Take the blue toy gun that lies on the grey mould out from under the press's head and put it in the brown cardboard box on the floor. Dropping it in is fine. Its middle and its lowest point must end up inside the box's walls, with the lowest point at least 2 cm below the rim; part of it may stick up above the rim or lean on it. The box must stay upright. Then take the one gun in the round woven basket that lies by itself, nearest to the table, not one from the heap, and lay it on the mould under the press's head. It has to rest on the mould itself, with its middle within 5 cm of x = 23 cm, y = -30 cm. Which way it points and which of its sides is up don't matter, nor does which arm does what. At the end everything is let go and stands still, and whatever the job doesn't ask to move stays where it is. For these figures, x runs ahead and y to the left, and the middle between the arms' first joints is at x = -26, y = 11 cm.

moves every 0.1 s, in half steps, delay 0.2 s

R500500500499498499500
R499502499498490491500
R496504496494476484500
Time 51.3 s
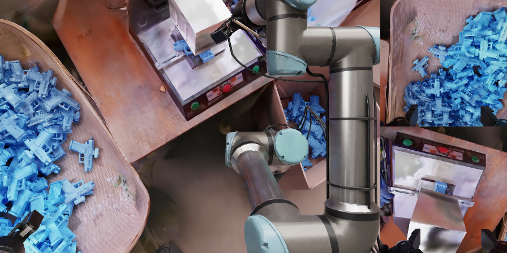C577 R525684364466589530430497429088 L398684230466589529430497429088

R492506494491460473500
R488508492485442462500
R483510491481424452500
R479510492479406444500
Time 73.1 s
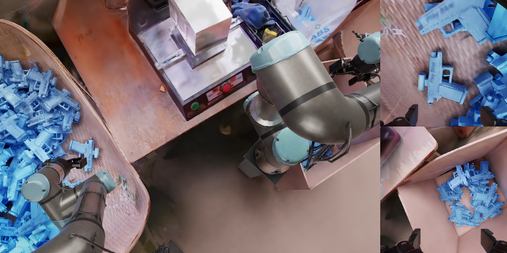C577 R637752350478597489597521485087 L384794285495591542400497496088

L515556487501510499500
L509532492
L504516496
L502508496
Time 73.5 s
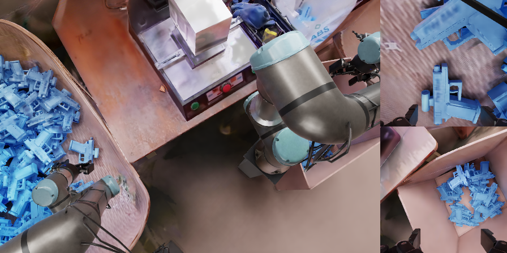C577 R637752350478597489597521485087 L386806283498590543400497503088

L500504497
hold
hold
hold
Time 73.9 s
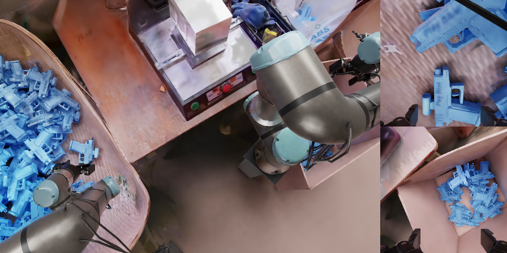C577 R637752350478597489597521485087 L387807283499590543400497504088

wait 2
L501504499
L503508497497500500500
L505518493493500498489
L506526492490500498489
L506532489487500498481
L506534489487502498481
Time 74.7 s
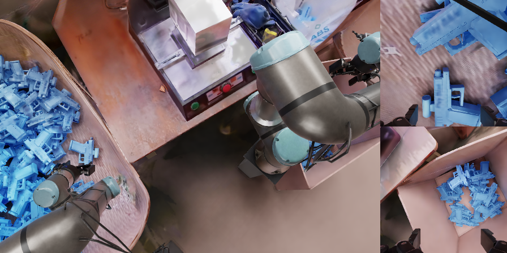C577 R637752350478597489597521485087 L387808282499591542400497504088

L506536489486502496479
L508538488486502496484
L506538489486502496482
L506538489488502495485
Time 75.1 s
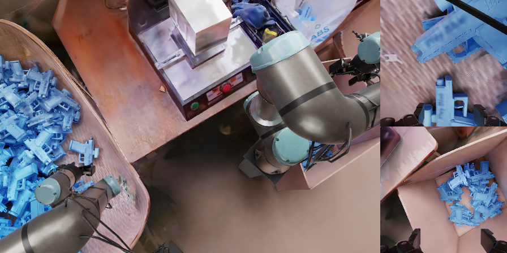C577 R637752350478597489597521485087 L388812280501593537400499505070

L505538493490500498489
L504540496493500498492
L503538497
L503536500
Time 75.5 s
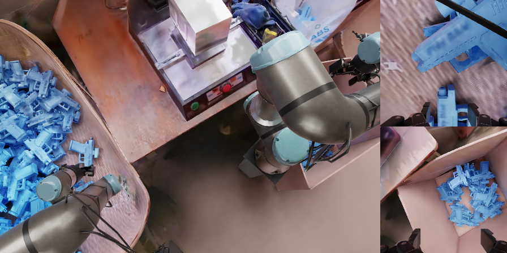C577 R637752350478597489597521485087 L389817279502595532400501505055

L500530503
L500524503
L500518503500500500460
L500514503500500500460
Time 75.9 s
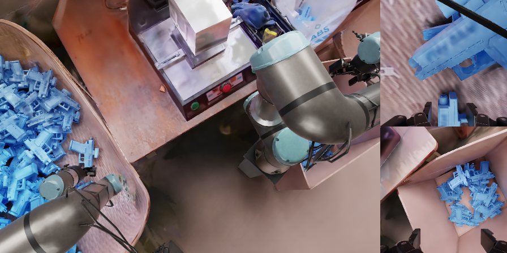C577 R637752350478597489597521485087 L389821278503595531400501505053

L500508503500500500460
L500506503
L498502504500500500460
L498502504500500500468
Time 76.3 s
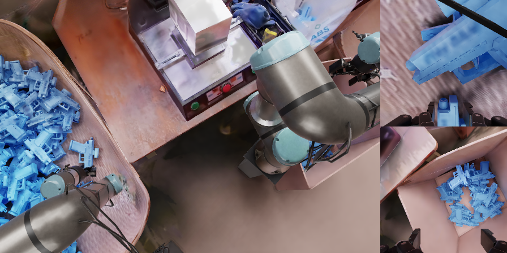C577 R637752350478597489597521485087 L389823278503595531400501505038

L500502503500500500468
L500502503500500500468
L501498501
L501492501
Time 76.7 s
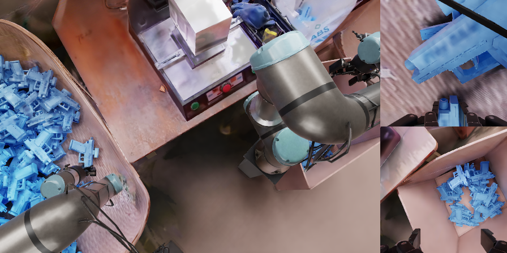C577 R637752350478597489597521485087 L389823278503595531400501505032

L501484501
L501474501
L500466503
L500462503
L500460503
L500458503
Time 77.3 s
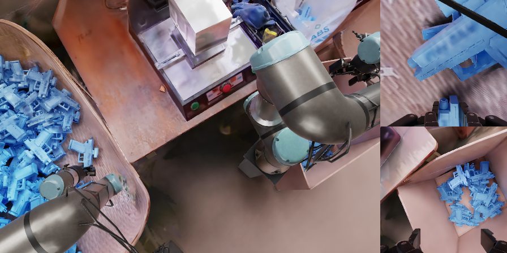C577 R637752350478597489597521485087 L389821278503595531400501505032

L500458503
L500458503
L501464501
L501470501
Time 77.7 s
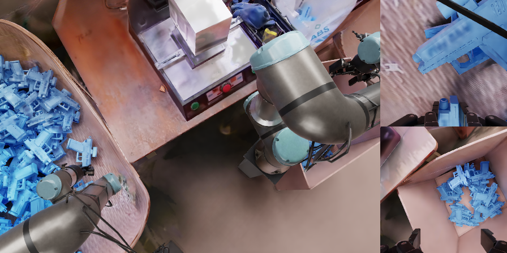C577 R637752350478597489597521485087 L389816278503595531400501505032

L501478501
L500486503
L500490503
L500494503
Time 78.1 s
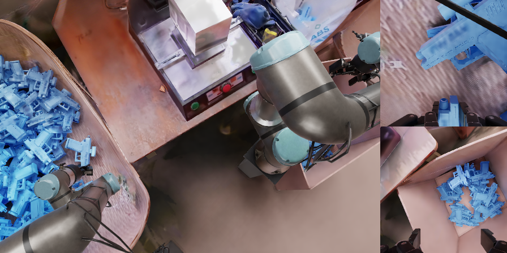C577 R637752350478597489597521485087 L389813278503595531400501505032

L500496503
hold
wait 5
L506486500501504499490
L524446500507512493490
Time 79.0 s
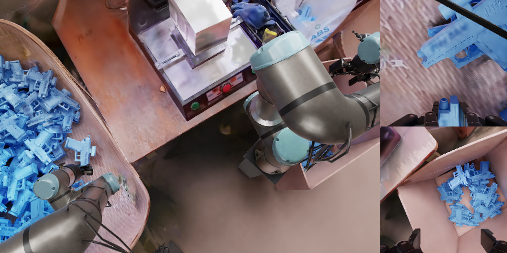C577 R637752350478597489597521485087 L389812279503595531400501505032

L551390497518522487490
L581330489528534480490
L609280477537542475490
L592318476531536480490
L605302467535538479490
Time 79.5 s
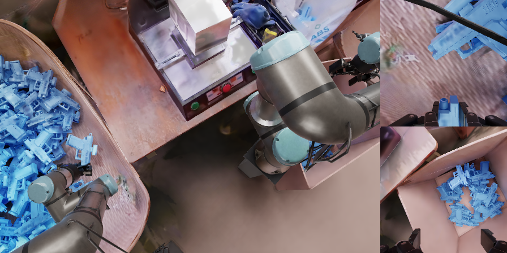C577 R637752350478597489597521485087 L394800279510593536401505513032

L610304457538538482490
L611312453538536482490
L596344457533530486490
L567392467523520490490
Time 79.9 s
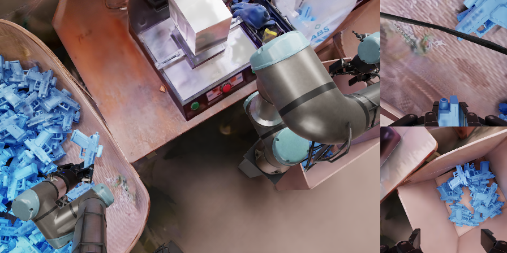C577 R637752350478597489597521485087 L406776276524585546405510531032

L542436478514512495490
L522468486507506496490
L512486492
L506496495
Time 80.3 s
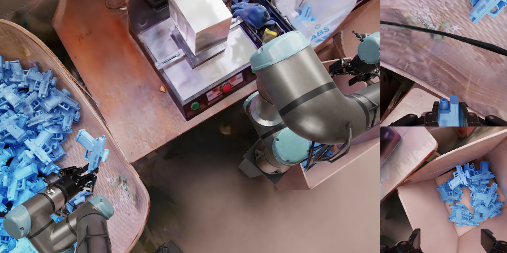C577 R637752350478597489597521485087 L416760272533578553409511541032

L502500496
hold
hold
hold
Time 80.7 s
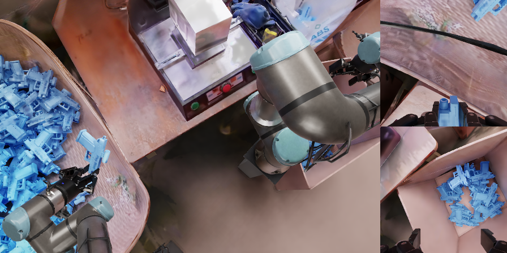C577 R637752350478597489597521485087 L417759271534577553410511542032

L501500510499502501490
L501498537497506503490
L506496581494514505490
L513490634491524511490
L529486684487532515490
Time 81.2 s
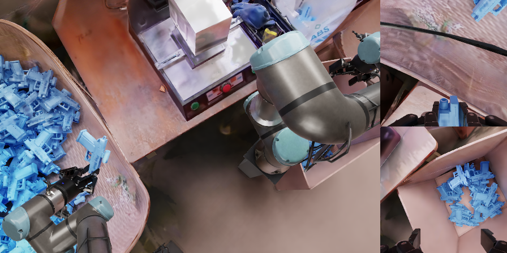C577 R637752350478597489597521485087 L417759272535578553410511543032

L552480728485542519490
L583476762482548522490
L574480711486538518490
L603478722486542521490
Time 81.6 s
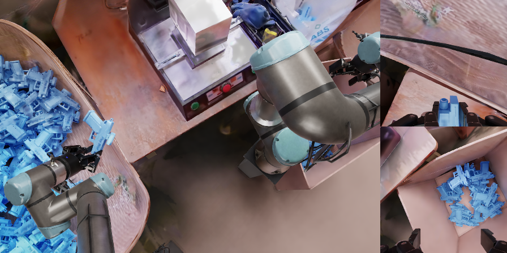C577 R637752350478597489597521485087 L419758292536582544416509553032

L634476726486544523490
L614480680489536518490
L645478690489538521490
L668476686490540522490
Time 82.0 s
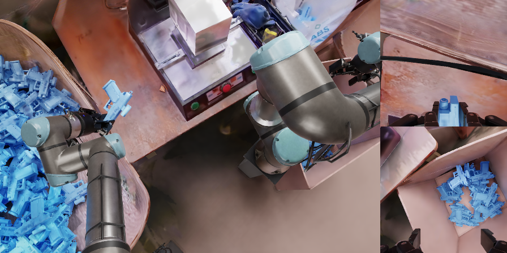C577 R637752350478597489597521485087 L431755319536587532426506567032

L639480644493532517490
L656478642493534519490
L656480628495532518490
L651480614496530517490
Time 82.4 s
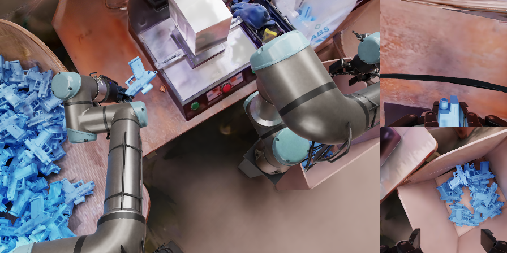C577 R637752350478597489597521485087 L448753340533591523436503577032

L627484590496524514490
L589490560498516510490
L555494537500510506490
L530498519500506503490
